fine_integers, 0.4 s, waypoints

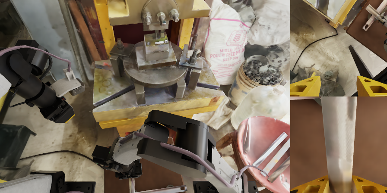R 88 55 606, -1 -7 -100, 10 -99 7, 21. L 213 244 896, 14 -15 -98, -71 -70 0, 39. Camera -59 -19 1347, 58 2 -81, 0 -100 -2
8791,5471,60581,30690,1606,-268,2139,21288,24382,89644,28108,-11788,2846,3897

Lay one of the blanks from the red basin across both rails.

8674,5565,60474,30751,2015,-90,0,21288,24360,89623,28104,-11789,2849,4024
